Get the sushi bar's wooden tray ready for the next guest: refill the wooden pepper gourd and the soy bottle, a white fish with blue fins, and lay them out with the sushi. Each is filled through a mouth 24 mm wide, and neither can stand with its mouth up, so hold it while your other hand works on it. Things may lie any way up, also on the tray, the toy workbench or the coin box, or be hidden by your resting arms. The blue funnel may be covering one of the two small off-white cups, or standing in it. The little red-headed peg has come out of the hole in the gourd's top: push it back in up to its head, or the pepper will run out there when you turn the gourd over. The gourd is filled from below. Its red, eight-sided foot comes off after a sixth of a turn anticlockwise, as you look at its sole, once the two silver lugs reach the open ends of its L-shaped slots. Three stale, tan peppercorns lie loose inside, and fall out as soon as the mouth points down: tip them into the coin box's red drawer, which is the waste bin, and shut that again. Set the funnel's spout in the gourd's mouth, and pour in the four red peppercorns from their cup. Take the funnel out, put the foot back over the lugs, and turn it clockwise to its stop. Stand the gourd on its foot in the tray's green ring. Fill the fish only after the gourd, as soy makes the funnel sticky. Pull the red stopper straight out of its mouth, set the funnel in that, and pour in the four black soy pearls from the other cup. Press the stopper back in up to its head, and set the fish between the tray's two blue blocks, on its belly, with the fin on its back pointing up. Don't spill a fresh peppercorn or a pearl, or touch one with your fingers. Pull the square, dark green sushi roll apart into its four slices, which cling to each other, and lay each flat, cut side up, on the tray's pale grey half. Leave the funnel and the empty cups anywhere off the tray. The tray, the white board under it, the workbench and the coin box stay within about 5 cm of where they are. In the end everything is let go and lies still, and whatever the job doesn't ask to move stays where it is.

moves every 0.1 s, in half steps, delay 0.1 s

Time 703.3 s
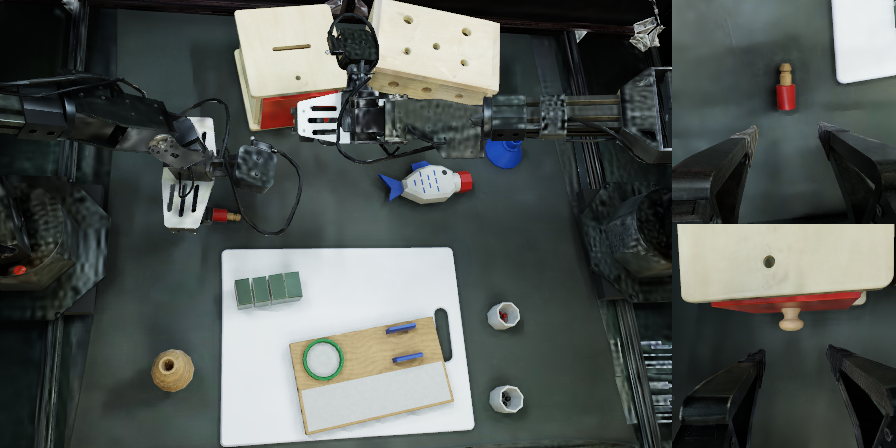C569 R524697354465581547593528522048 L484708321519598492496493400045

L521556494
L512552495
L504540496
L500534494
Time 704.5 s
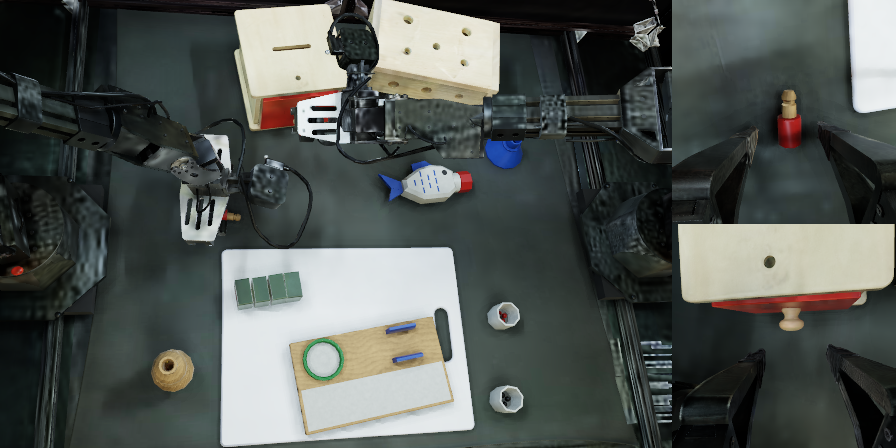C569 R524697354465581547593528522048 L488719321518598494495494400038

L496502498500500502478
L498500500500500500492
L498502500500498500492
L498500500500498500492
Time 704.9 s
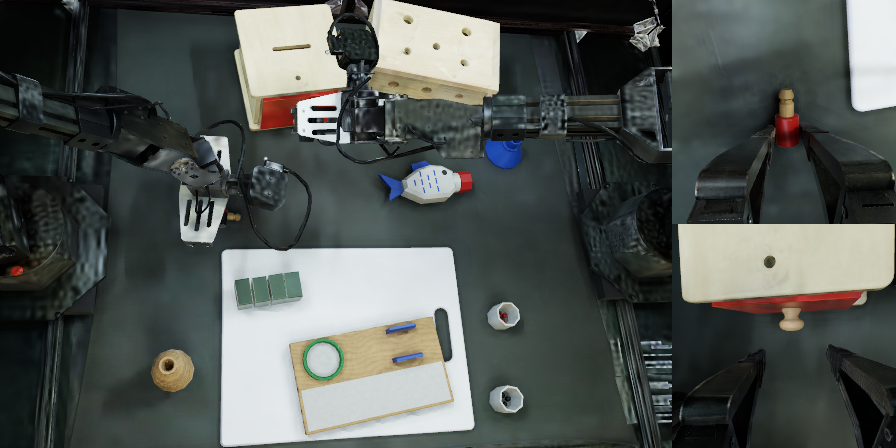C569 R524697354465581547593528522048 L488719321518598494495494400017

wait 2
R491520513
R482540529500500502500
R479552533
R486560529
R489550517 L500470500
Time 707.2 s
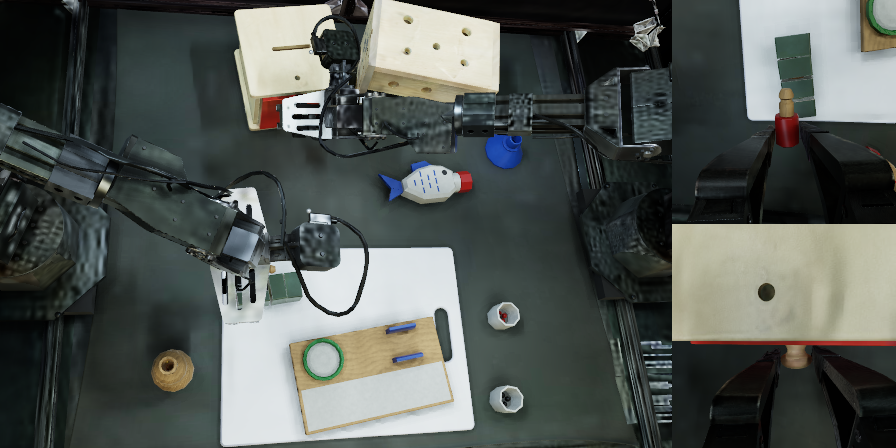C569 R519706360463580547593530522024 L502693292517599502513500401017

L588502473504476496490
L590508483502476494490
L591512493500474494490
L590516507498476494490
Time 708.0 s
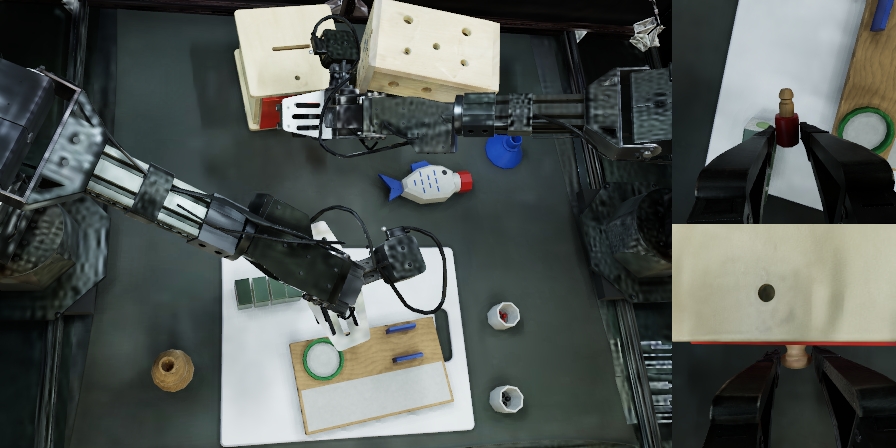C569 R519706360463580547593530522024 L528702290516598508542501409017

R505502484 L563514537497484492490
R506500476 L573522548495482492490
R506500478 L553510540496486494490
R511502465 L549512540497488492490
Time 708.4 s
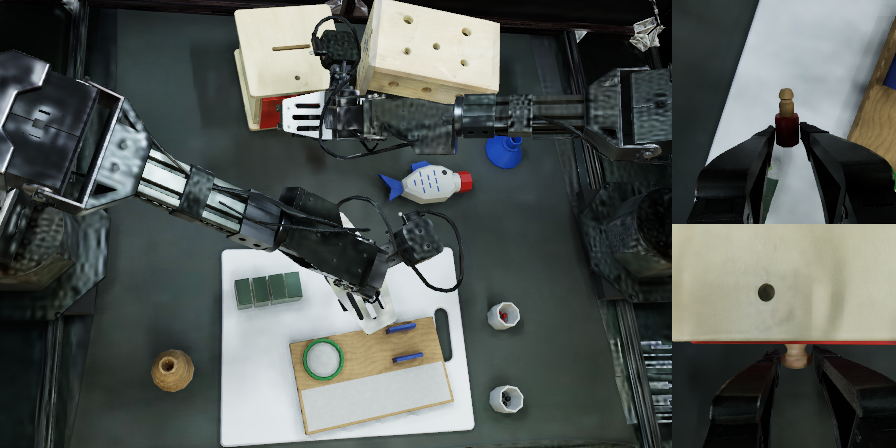C569 R519706360463580548593530522024 L537707296516598508549499413017

R514502453 L547518540497490492490
R514502447 L551518540497490492490
R511500455 L541508535499490492490
R511500455 L530506524499494492490
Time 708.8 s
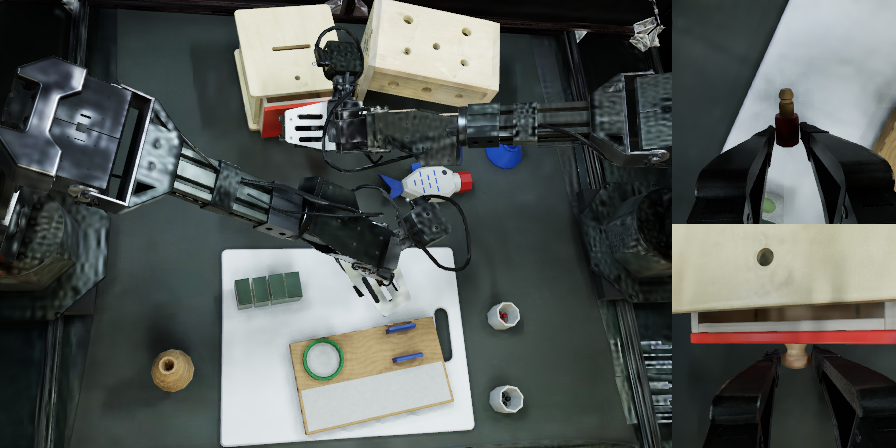C569 R520706356463579548593530522024 L542713301517598507555497416017

R512500453 L523506514499498492490
R512500451 L521506508500500494490
R513500455 L517506511
R511500461 L513504511
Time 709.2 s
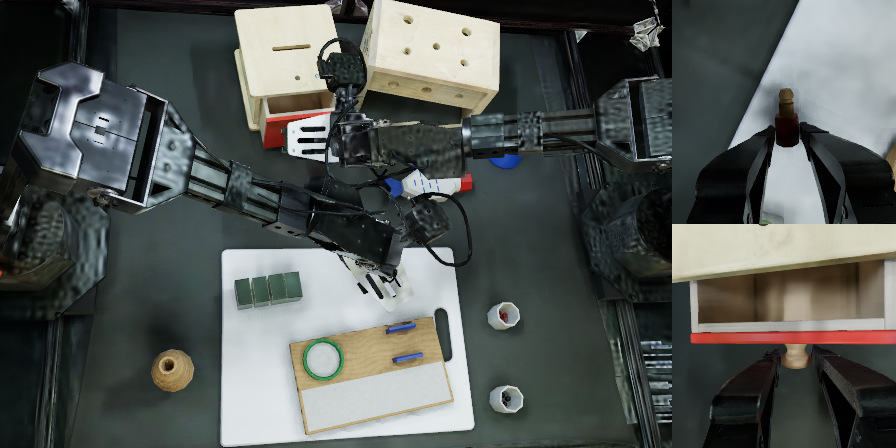C569 R521706351463579548593530522024 L544716303518598507555496417017

R511500463 L515496509500498494490
R511500465 L513496509
R511500465 L511498511
R511500467 L511500511
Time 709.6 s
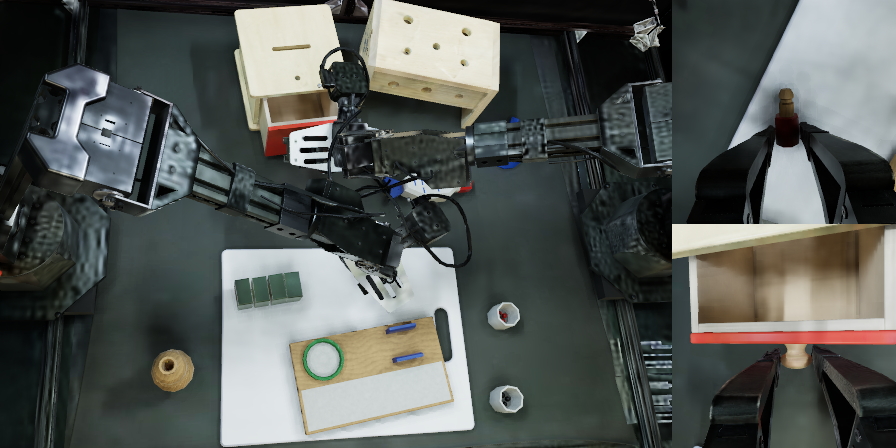C569 R522706348463579548593530522024 L545717303519598507555495417017

R510502471 L509500511
R508500477 L507502511
R507500481 L507502511
R507500483 L507500511
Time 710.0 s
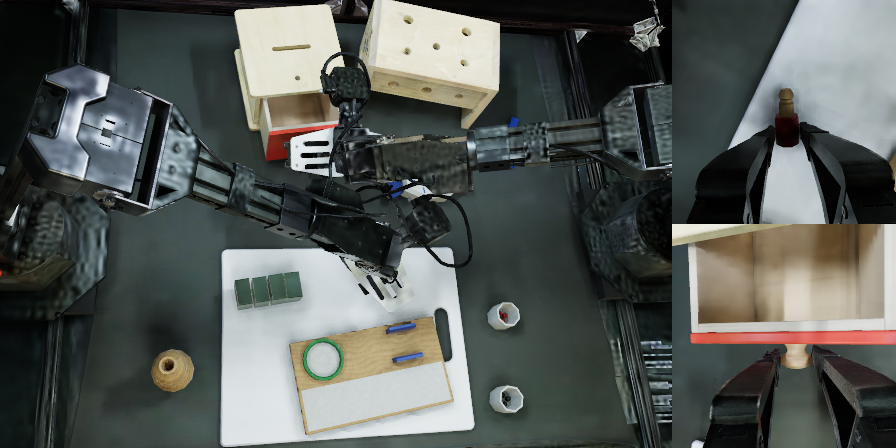C569 R522706347463579548593530522024 L546717303519598507555495417017

R507500483 L507500511
R507500481 L507500511
R507502485 L507500511
R505500490 L507500511
L507500511
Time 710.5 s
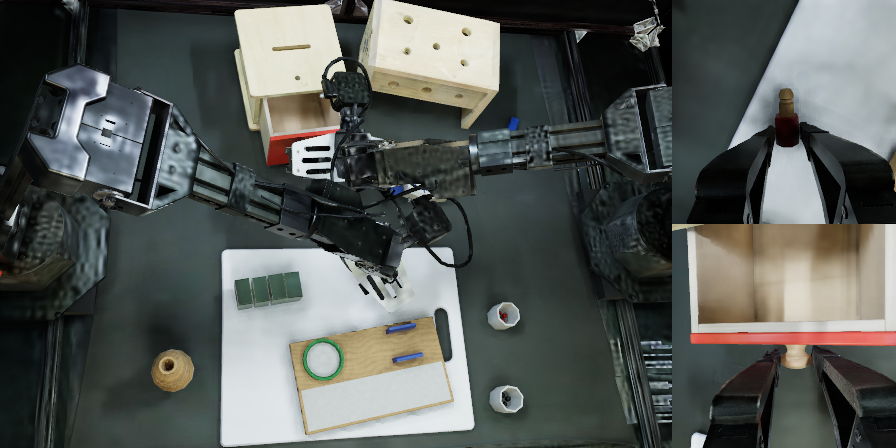C569 R522706344463580548593530522024 L546717303519598507555495417017

L507500511
L507500509
L507500511
L507500511
R502498502500500500524 L507500511
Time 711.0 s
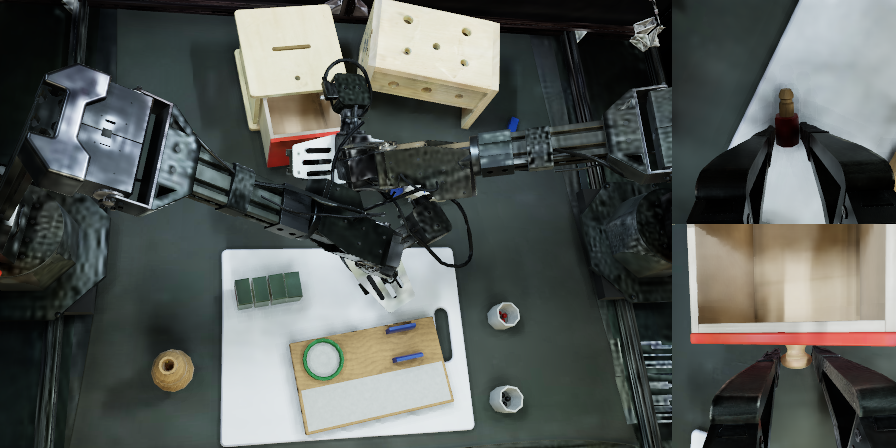C569 R523706344463580547593530522024 L546717303519598507555495417017

R502498502500500500524 L507500509
R498496506500500500516 L507500511
R496494506 L505500510
R494496504 L507500511
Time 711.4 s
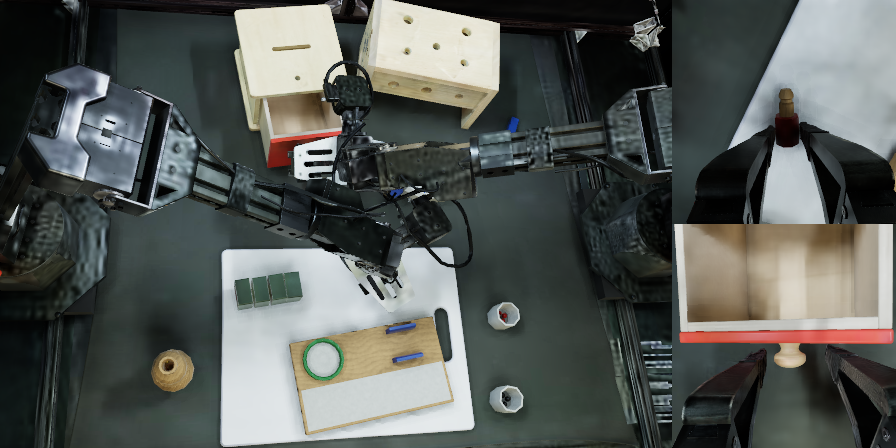C569 R524707343464581547593529521046 L546717303519598507555495417017

R494494506 L507500511
R494494504 L505502510
R496494506 L507500509
R496496504 L507500511
R498498500 L507498511500498498518
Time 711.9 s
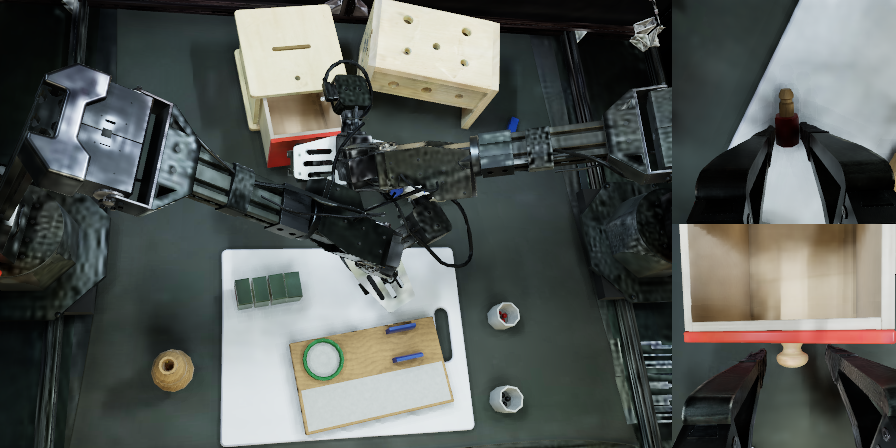C569 R523707343464581547593529522046 L546717303519598507555495417017

L507500511500498498518
L507498509500498498513
L508492507
L508492505
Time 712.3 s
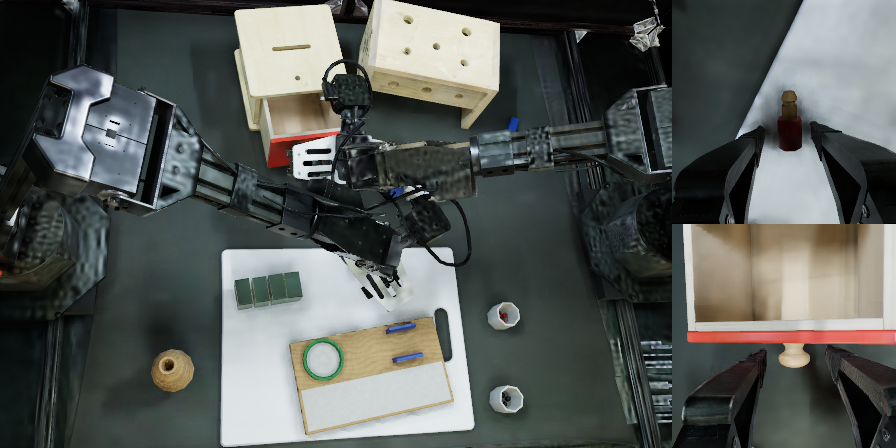C569 R523706343464581547593529522046 L546719303519598507556495417034

L506492504
L506492502
R507482490 L504494500
R515462483 L504494498
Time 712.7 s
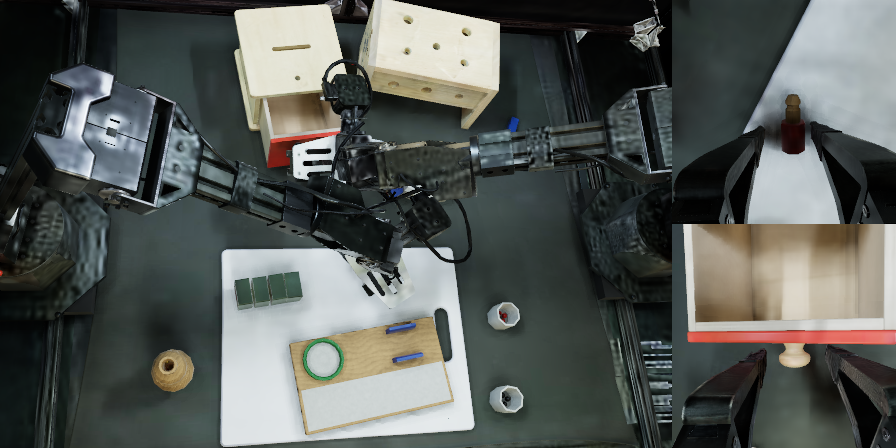C569 R523706343464581547593529522046 L546718304519598507556495418034

R522448476 L502496500
R525444466
R514442473498502498500 L496474494
R503436486498504498500 L491454491
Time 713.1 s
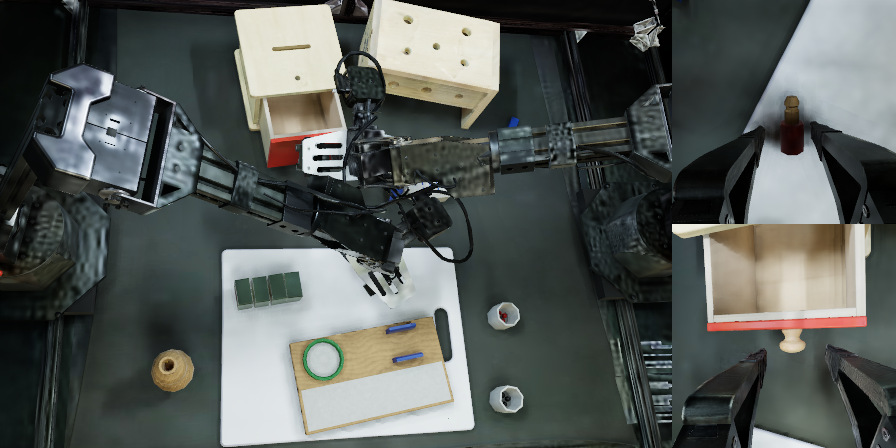C569 R526698341464580548593530520046 L546718304519598507556495418034

R494426498494510500500 L491444489
R492414503492512501500 L491442487
R490408505490514501500 L491448485
R494436506494510502500 L495462486
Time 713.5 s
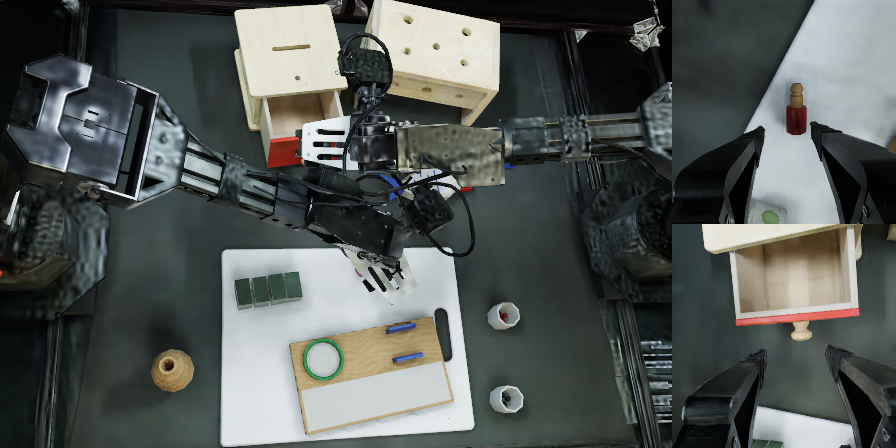C569 R525687340468582547595529514046 L544711304519598508558496418034

R496436506490518501500 L482474479504504502500
R494430502486524501500 L468482470508504507500
R496440502486522499500 L466484469510504507500
R498462500486522497500 L451486462513502509529
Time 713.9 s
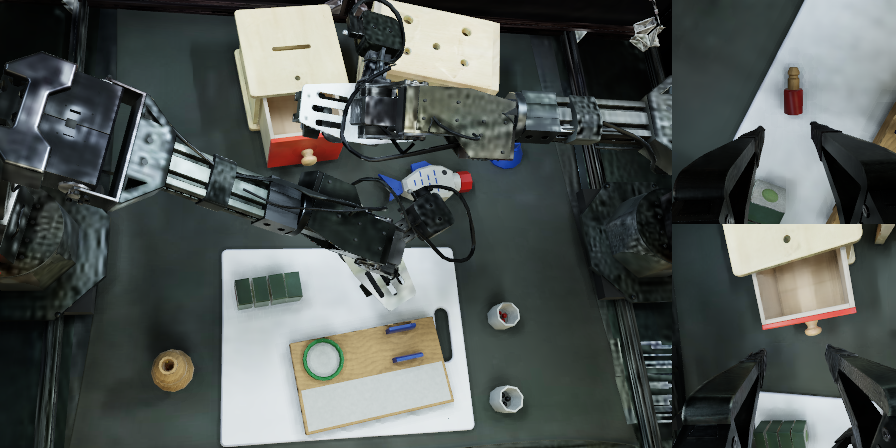C569 R523673341471584545595531502046 L541708301517598510557499418034

R500474498486524495500 L437484459519500511529
R498474494484526497500 L425484454521502514516
R503480492484526497500 L421478452523504512500
R505488492484526495500 L423474458525504508500
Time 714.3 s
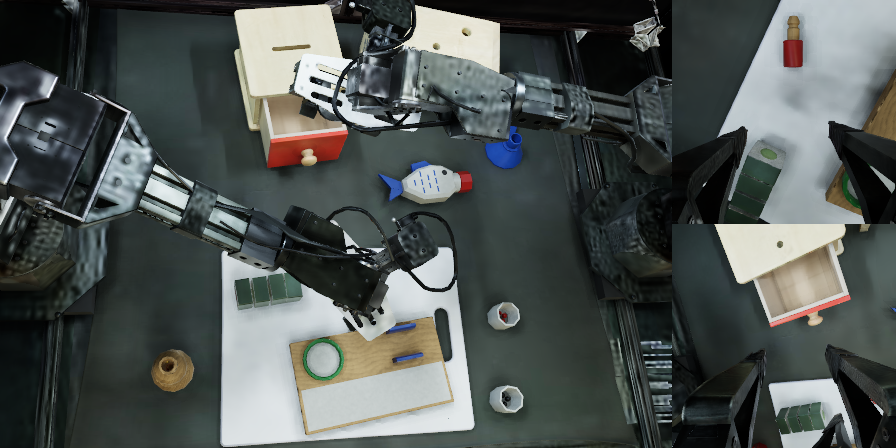C569 R523665341478588542594530486046 L532706295511597521557511418062

R505494490484526495500 L423472462528502506500
R505500486484526495500 L424468464528502502500
R507504485484526497500 L424464466526502498500
R507506483484526497500 L426464468526504496500
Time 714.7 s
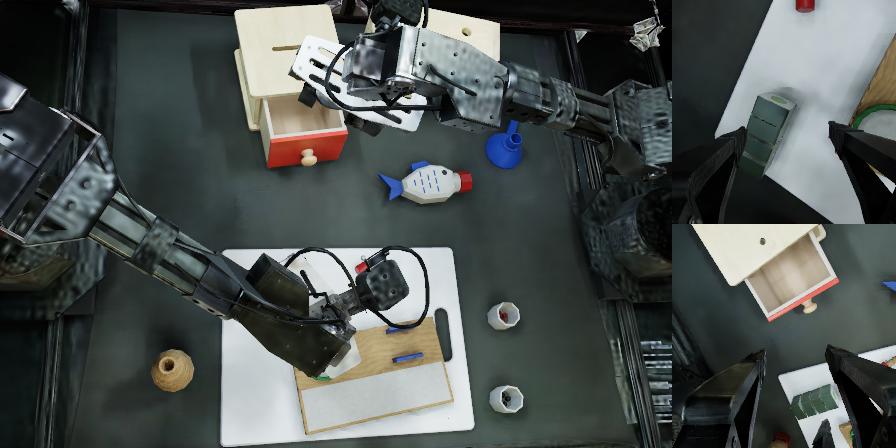C569 R523662339485592536591527468046 L520701288509593535556525421062

R507512481484526495500 L428460470525504492500
R510518479484526495500 L428458472525502490500
R512520479484524495500 L428458474523502488500
R514524475484524497500 L427456478521500484500
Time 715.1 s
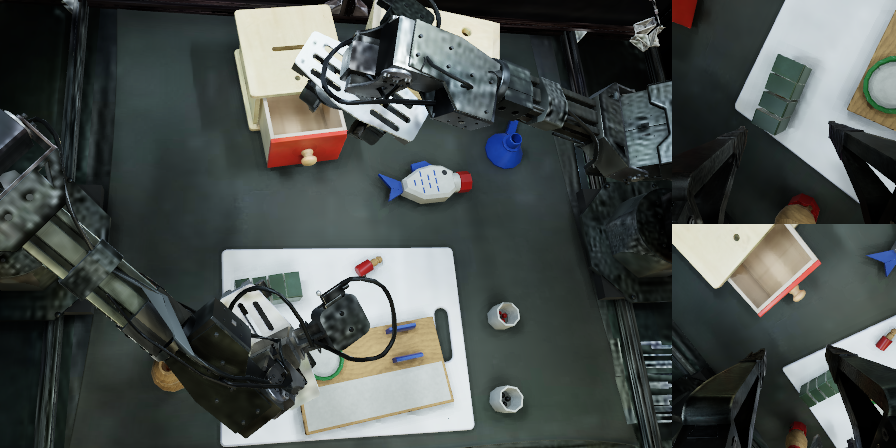C569 R524662336491595530584523452046 L509694282515587548558532425062

R516532471484526495500 L431454479518500479500
R518528469484524497500 L435456481514500477500
R525530462484526497500 L435456481510496473500
R530536452482528499500 L431456481508492471500
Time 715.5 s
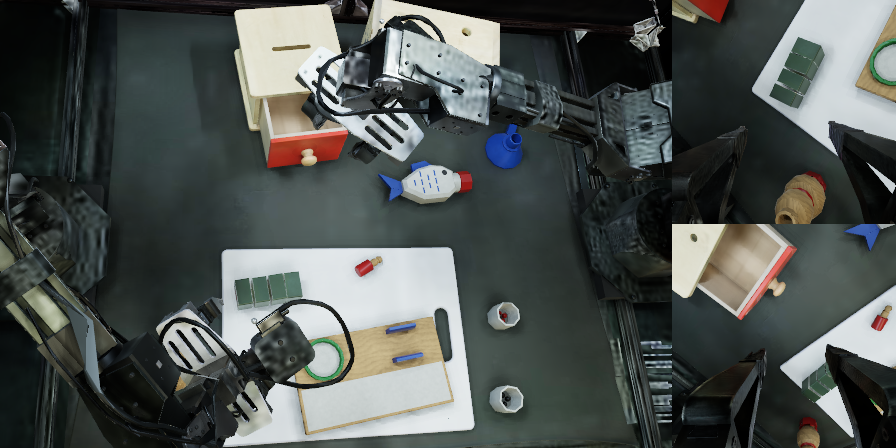C569 R525668331497597523576517437046 L499685277526580554563528428062

R527534458484524499500 L445466486506494476500
R530540452486518499500 L455478489504492480500
R532546444488518499500 L461486489502488480500
R535554438488518497500 L459490489502486480500
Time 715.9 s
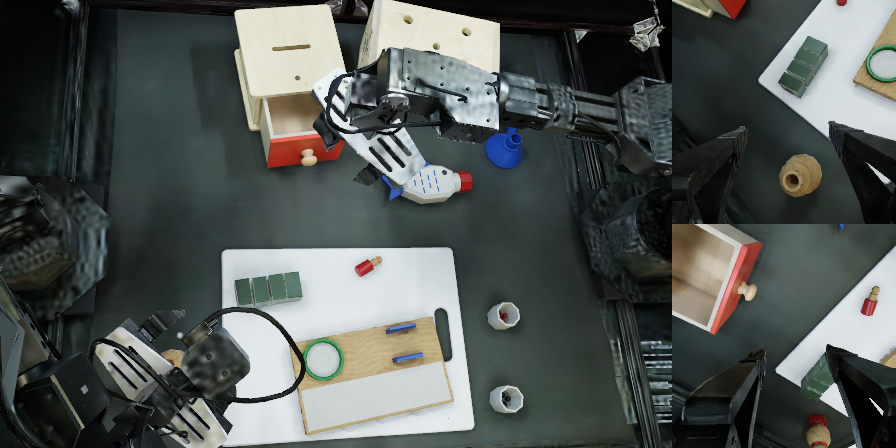C569 R529675326500599515564511424046 L491678273536575556571517432062

R535558434488514497500 L461500485503484482500
R537562439490512497500 L465510485503482486500
R539560441492510499500 L469516484503480486500
R528540454494506498500 L479514488505486492500
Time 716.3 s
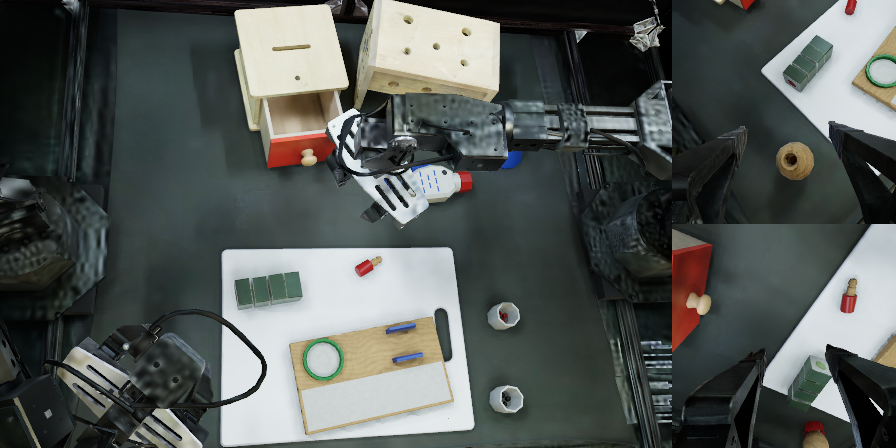C569 R534685318502600509556506418046 L486677270538571559580506440062

R529542456494504498500 L483522487506486494500
R532550454494504498500 L485532485509480493500
R536562445496504498500 L484540479509476493500
R529542456 L487530487508484497500
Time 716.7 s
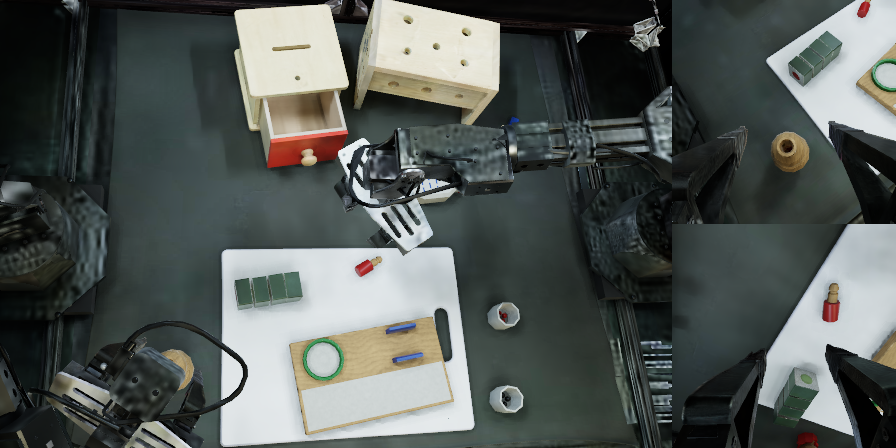C569 R538693312502600507553505416046 L484680268536569563587501450062

R529536460 L487542483510480495500
R531540464496502498500 L488562475513472493500
R525532468 L489552483512478495500
R518516477 L491548483512480497500
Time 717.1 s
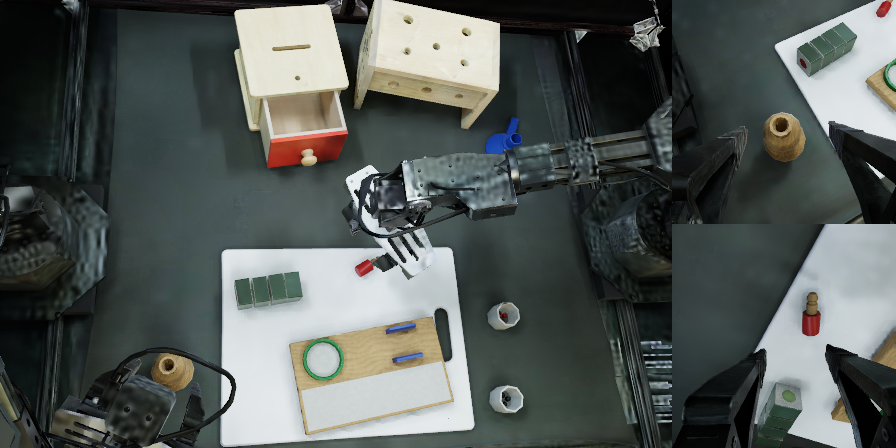C569 R541700307502600506553504415046 L483688264530565570593498463062

R511506485 L491548485512480497500
R511500489 L493548487510482497500
R511500489 L493542491510484497500
R511500489 L494530496508488499500
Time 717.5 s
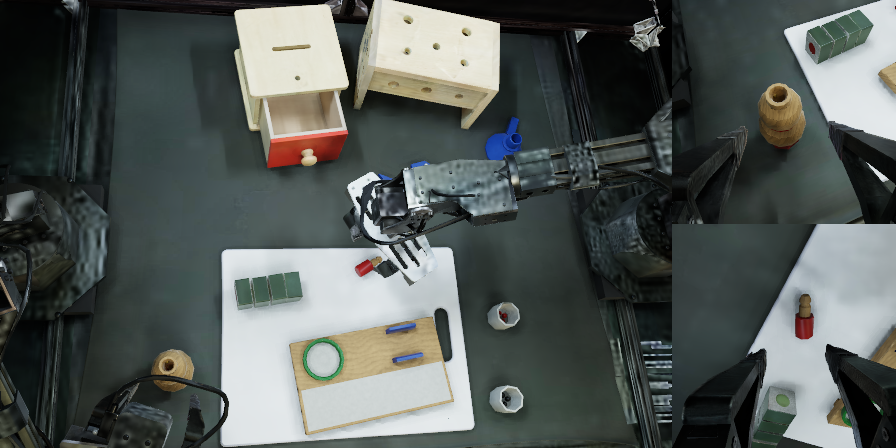C569 R542701306502600505553503415046 L482695261524562575596496473062

R507502490 L496526500508490501500
R505502492 L496522502508490501500
R504502496 L496520502508490499500
L496520504508492499500
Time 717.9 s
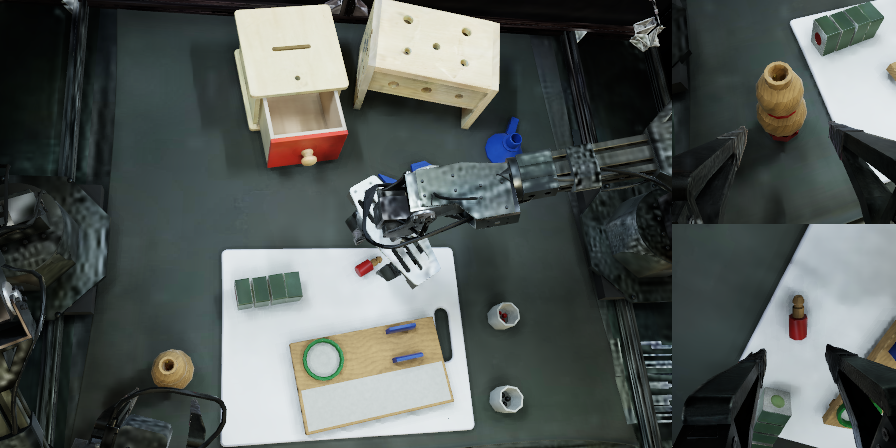C569 R542702304503600505553503415046 L482699260521560577597495478062

L496518502506492500500
L496512506506494500500
L495508508506496502500
L495504508506498502500
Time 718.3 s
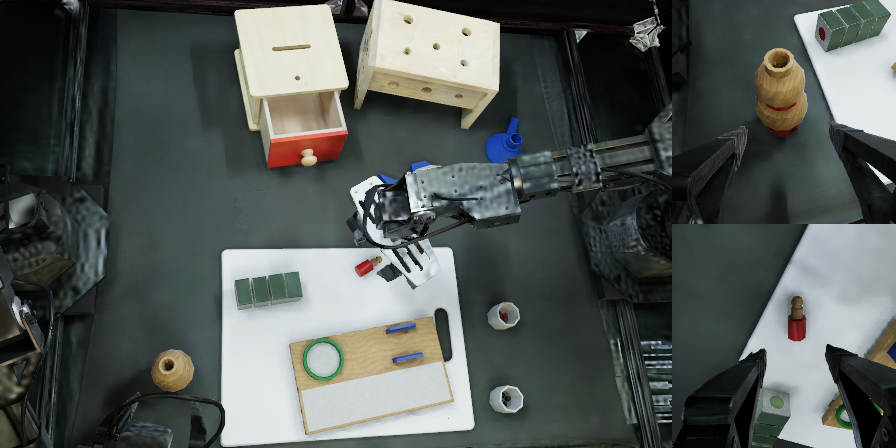C569 R543702304503600505553503415046 L482702259519559578598494481062

L497504508
L495502508506498502500
L495504508
L495502508
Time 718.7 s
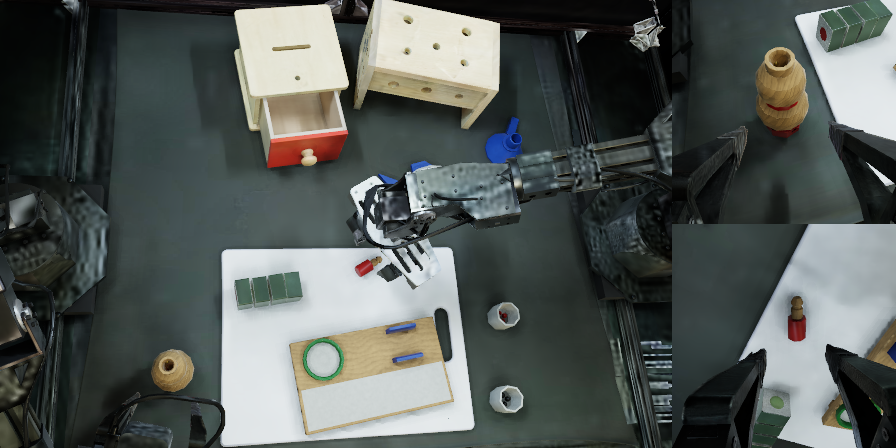C569 R543702304503600505553503415046 L481702260518559579598494482062

L498500506
L500500504
L498502504
hold
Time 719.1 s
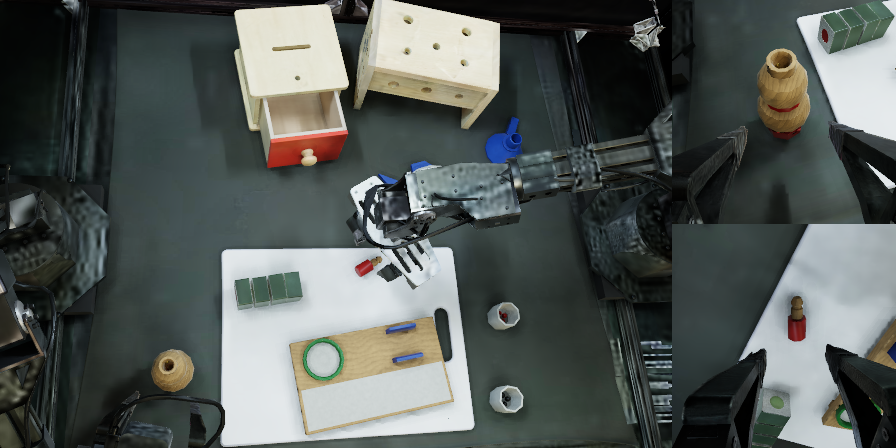C569 R543702304503600505553503415046 L481702260518558580598495482062

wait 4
R496512496 L501510510
R495524492 L503520518500498498500
R495546490 L503532534
R497566490502500498500 L507536545498498496500
R498564494 L507532541
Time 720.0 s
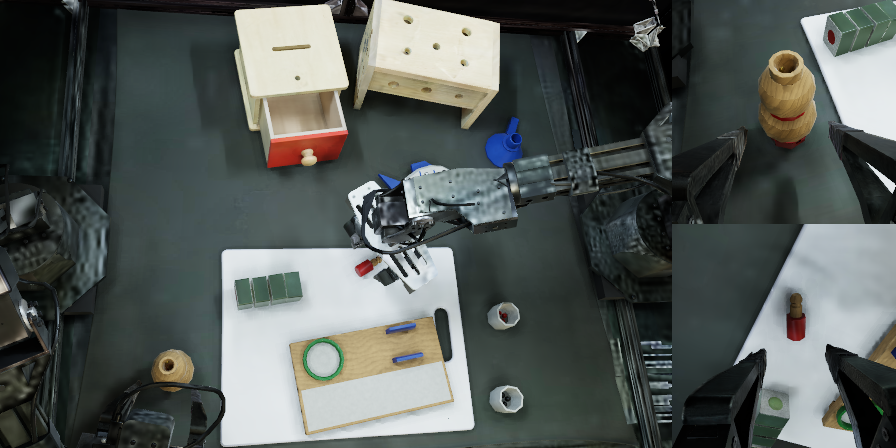C569 R542705303502600505553503415046 L481706265517557580598495483062

R500554496 L508522531
R504540500 L506512521
R506534502 L505506514
R504524502 L504500506
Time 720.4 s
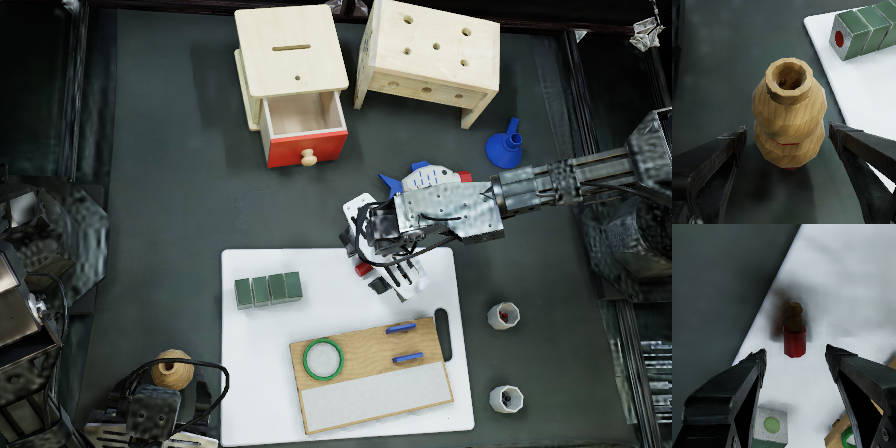C569 R541711302501600505552504415046 L482710270517557581598495483062

R504520502 L502498500
R504516502 L502496496
R504516502 L502496498
R504516502 L502496498
R504516502 L502494498
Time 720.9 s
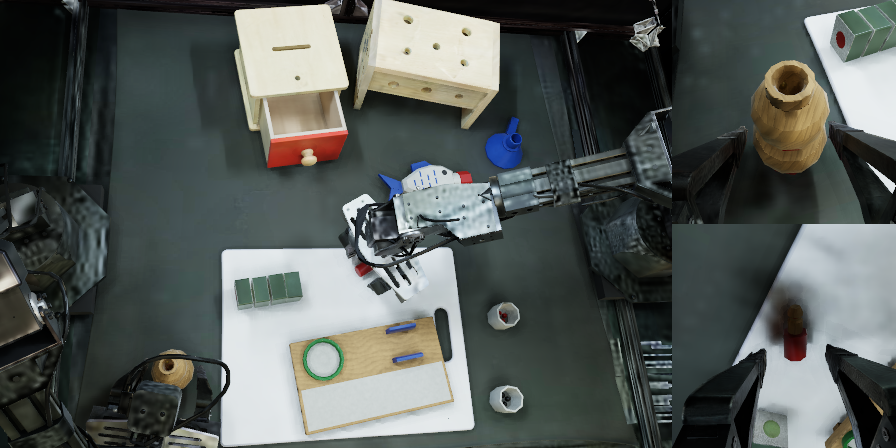C569 R542712302502600505553504415046 L482711271517557581598495483062

R502512502500498498463 L502494498498500498478
R502506500500498500462 L502496498498500498478
R500504500500500500476 L500498498500498498488
R500500500500500500492 L500498498500500500489
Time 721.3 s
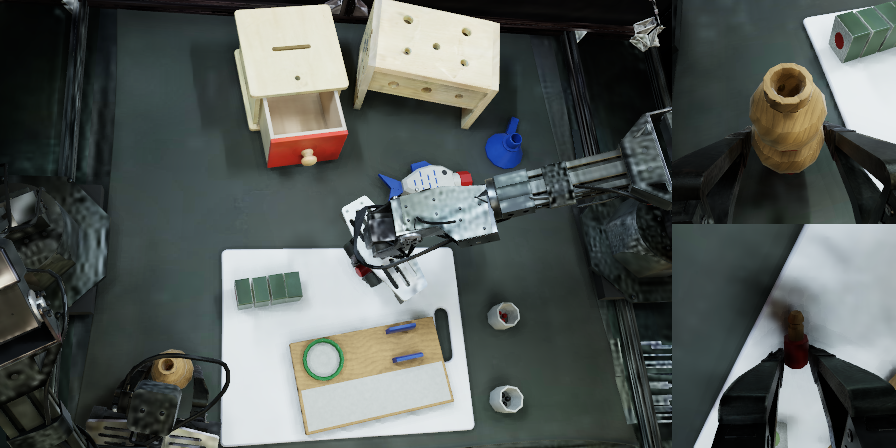C569 R542714302502600505553503415018 L482710271517557580598494483052

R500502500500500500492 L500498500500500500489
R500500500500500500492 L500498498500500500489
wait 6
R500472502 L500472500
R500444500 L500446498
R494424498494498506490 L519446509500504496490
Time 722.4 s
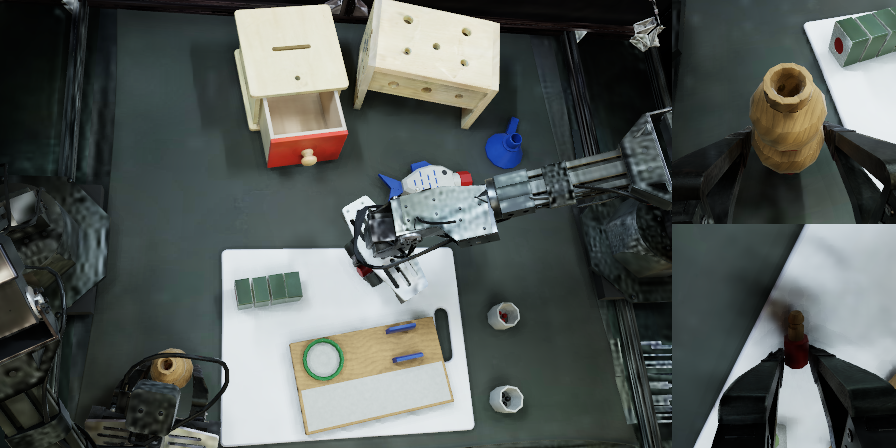C569 R543713303504600506553503415018 L482708271517557581598493484052

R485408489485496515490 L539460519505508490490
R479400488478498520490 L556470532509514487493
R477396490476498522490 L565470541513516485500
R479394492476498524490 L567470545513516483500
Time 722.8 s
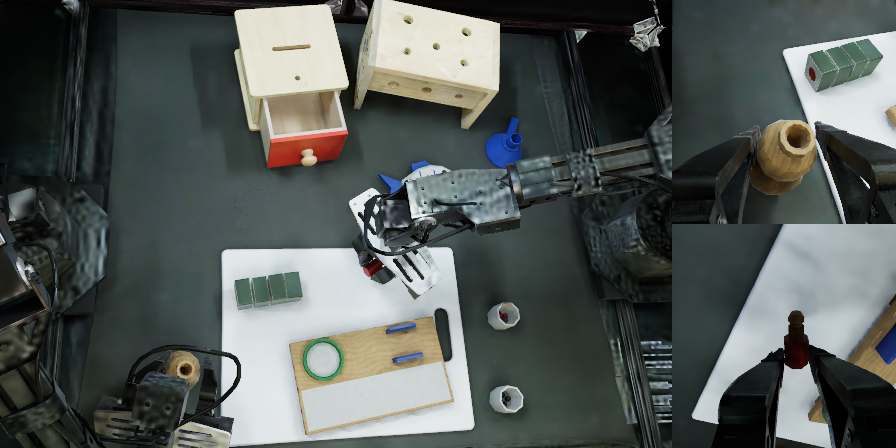C569 R542702300500600497555498417018 L489700274525553581597488478040

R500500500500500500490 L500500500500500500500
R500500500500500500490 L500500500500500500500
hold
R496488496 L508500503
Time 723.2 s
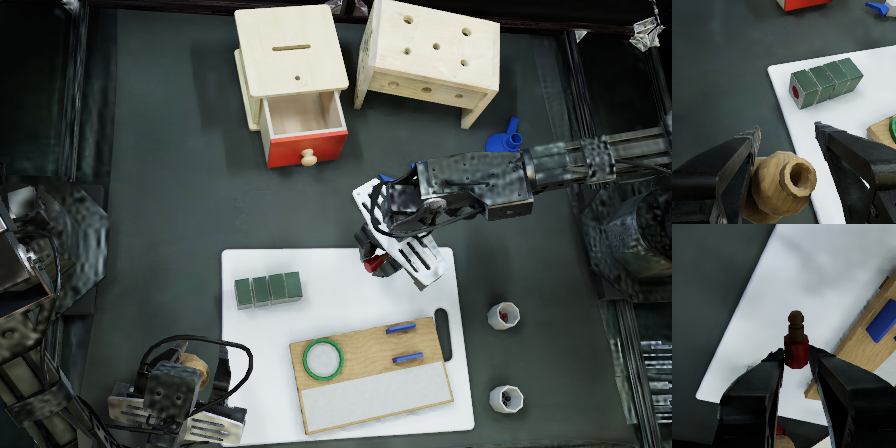C569 R542698300497600493556496417018 L493697276529550582596485476040

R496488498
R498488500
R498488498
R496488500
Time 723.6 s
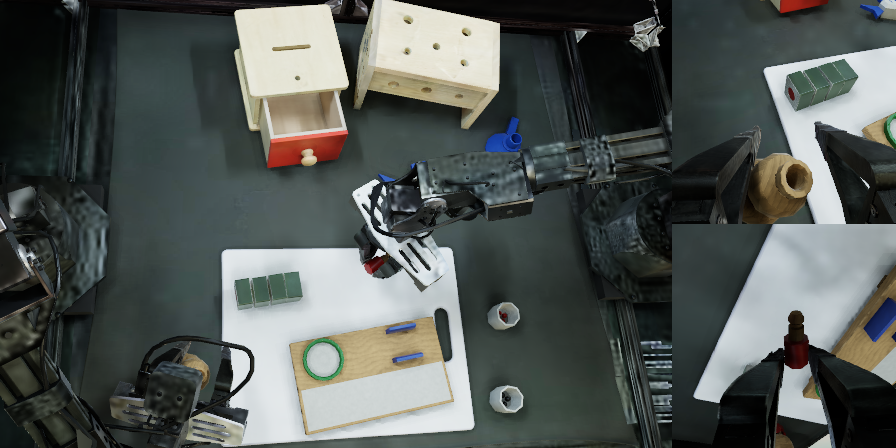C569 R542697299497600493556495417018 L494697276530550581595484475040

R496488500
R498490500
R496490500
R498494500
R498496502
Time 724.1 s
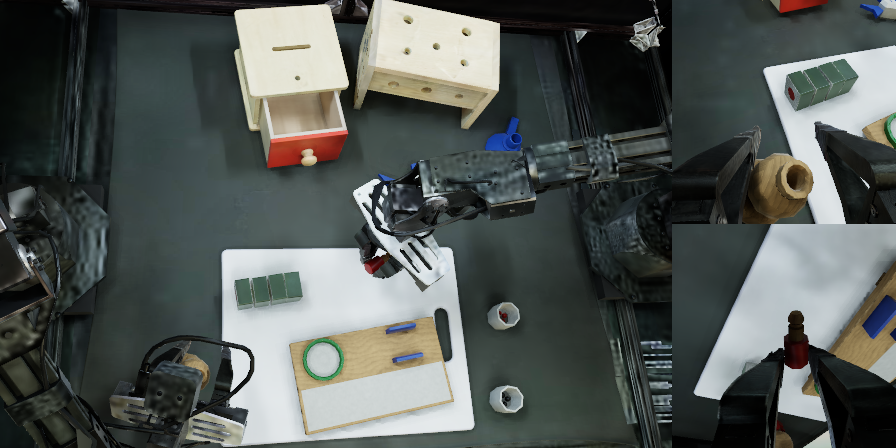C569 R542696299497600492556495417018 L494697276530550581595484475040

hold
hold
L494502498500498502522
L490502495500498504522
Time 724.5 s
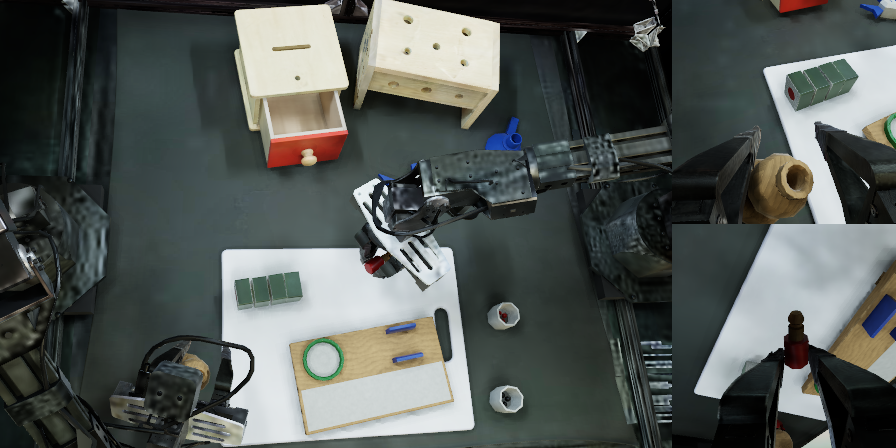C569 R542696299496600492556496417018 L493697276530550581595484475045

L481502487498496506513
L473504482495496508500
L472504476495494510500
L472504474495496510500
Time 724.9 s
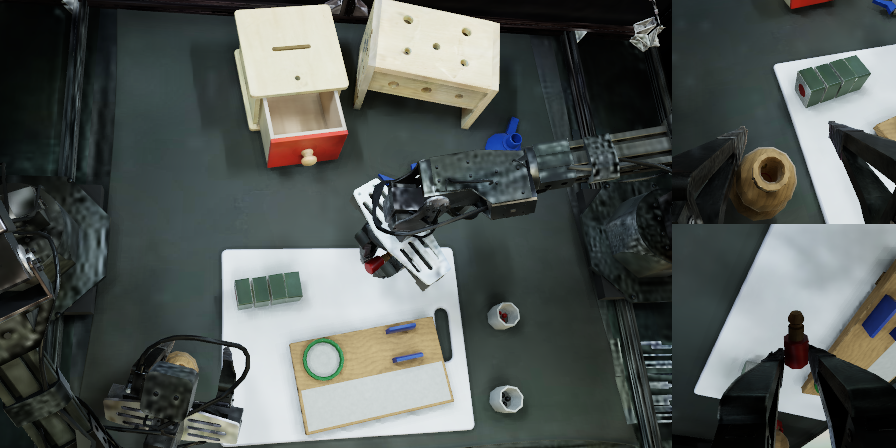C569 R542696299496600492556496417018 L490698276525552582597487478062

L480500478496498506500
L481500481496498504500
L483500483496498504500
L483500483496498506500
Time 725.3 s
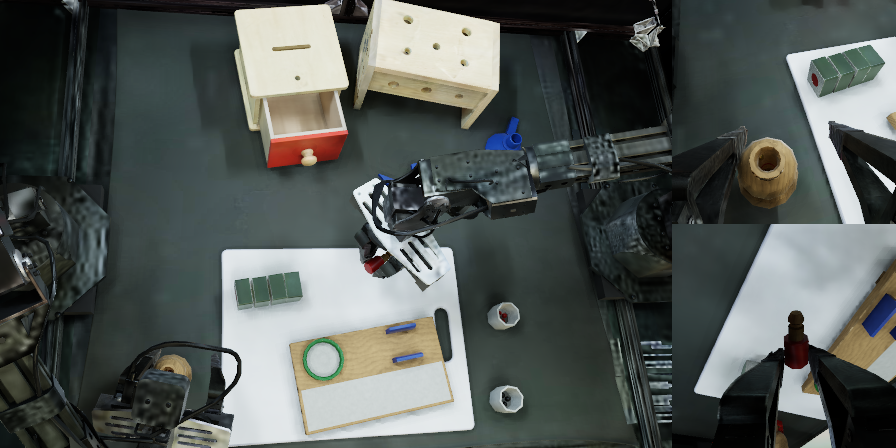C569 R542696299496600492556496417018 L487699274521554581598490481062

L485500483496498506500
L483500483
L483500481498498504500
L487500483
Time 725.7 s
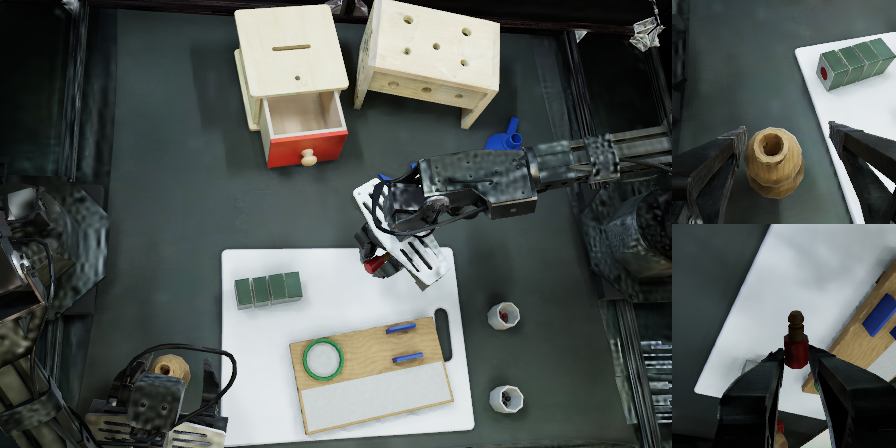C569 R542696299496600492556496417018 L484699272518556581598492483062

L493498487
L497500490
L499500492
L499500492
L499500492
L496500494
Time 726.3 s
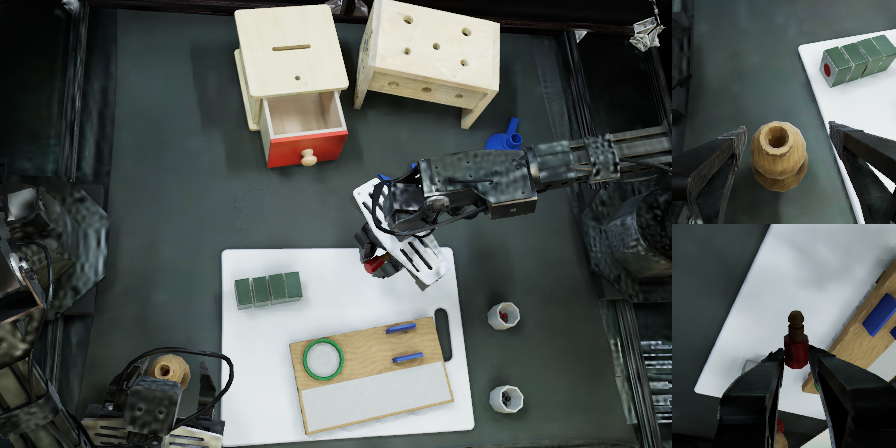C569 R542696299496600492556496417018 L483699271517557581598493484062

L496500496
hold
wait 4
R492488493494498506490 L496512494500506500500
R487476485489494509490 L497522490498510500500
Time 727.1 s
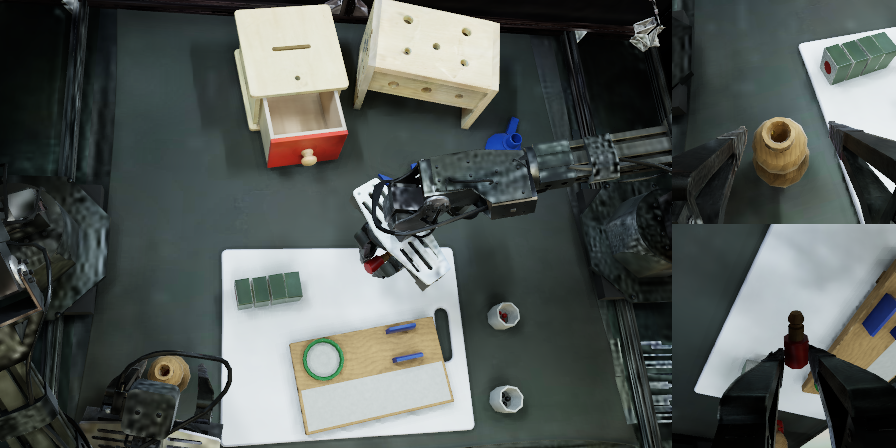C569 R542696299496600492557495418018 L483699270518557580598493483062

R478456474481488517490 L493540483498518502500
R466438469476486524490 L489552481498522500500
R474452478483492519490 L493540491500516500500
R474452478481492519490 L496530502502512500500
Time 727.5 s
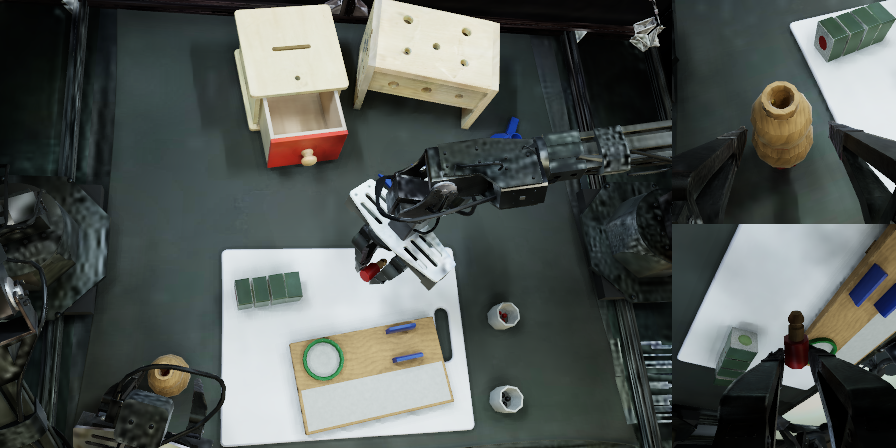C569 R539689294488597480563492423018 L482706266525558577596493474062

R468442470476488522490 L501526510502508500500
R473454480483492519490 L501518512
R474450478481492519490 L501512512
R468442470476488522490 L501508514
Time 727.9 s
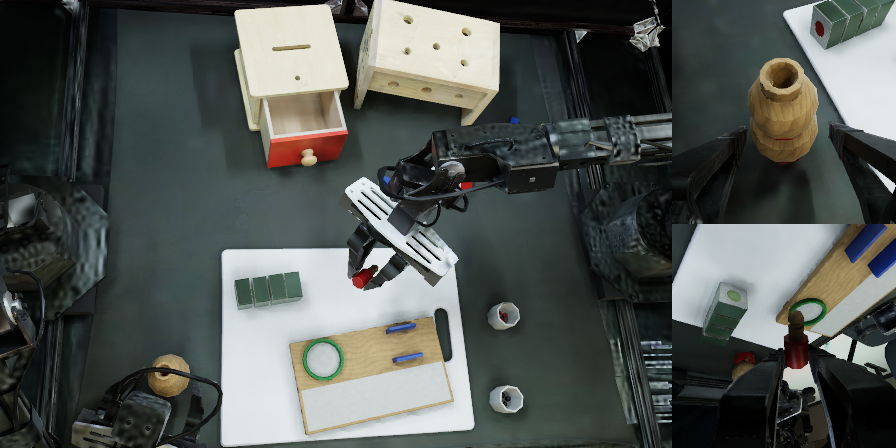C569 R535681290480593468569491428018 L482709266529558576595493469062

R476452476481492517490 L501508514
R472448478481492519490 L501504512
R468438470476488522490 L501502508
R474452478483492519490 L501502508
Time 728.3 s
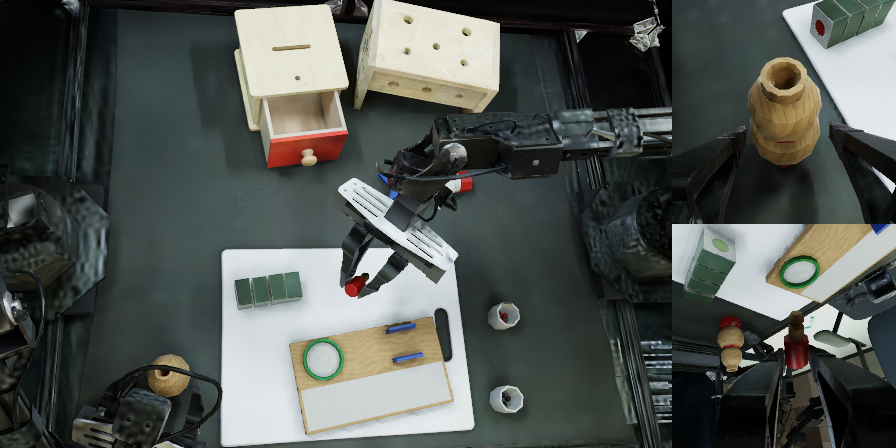C569 R531672286473585455575490435018 L482710267529558576595493468062

R476454476481490519490 L501502510
R470444472476488522490 L501502510
R476458478481492515490 L502502506
R477470484481492513490
